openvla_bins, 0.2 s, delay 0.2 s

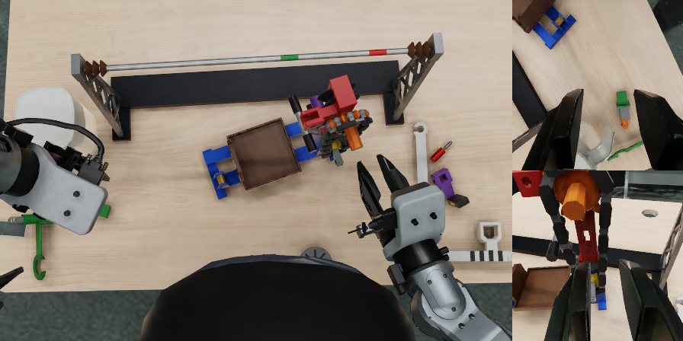R 136 -4 670, -33 -84 43, 94 -30 13, 19. L -187 28 659, 42 24 87, -45 89 -3, 38. Camera 821, 0 -18 -98

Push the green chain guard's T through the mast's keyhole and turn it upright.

128 128 128 128 128 128 59 116 133 137 129 112 117 121
